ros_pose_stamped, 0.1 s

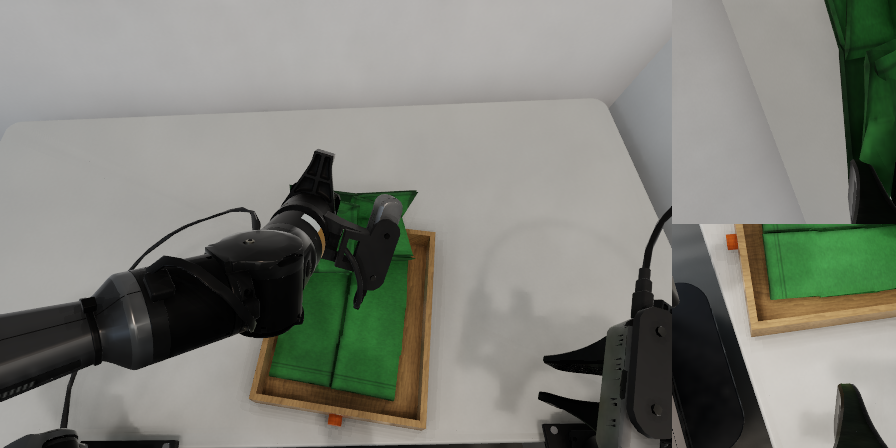R 72 -176 224, 29 50 -82, 93 -36 11, 25. L 294 35 185, 71 -11 -69, -64 31 -70, 11. Camera 17 6 621, 49 2 -87, -3 -100 -4
right_pose: {position: {x: 0.0722, y: -0.1764, z: 0.2235}, orientation: {x: -0.777, y: -0.552, z: -0.276, w: 0.125}}
right_gripper: {position: 0.0253}
left_pose: {position: {x: 0.2943, y: 0.0354, z: 0.1855}, orientation: {x: -0.520, y: 0.759, z: -0.269, w: 0.284}}
left_gripper: {position: 0.0111}

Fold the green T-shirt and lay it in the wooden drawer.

right_pose: {position: {x: 0.0721, y: -0.1765, z: 0.2235}, orientation: {x: -0.777, y: -0.552, z: -0.276, w: 0.125}}
right_gripper: {position: 0.0258}
left_pose: {position: {x: 0.2556, y: 0.0406, z: 0.2108}, orientation: {x: -0.538, y: 0.727, z: -0.316, w: 0.287}}
left_gripper: {position: 0.0000}
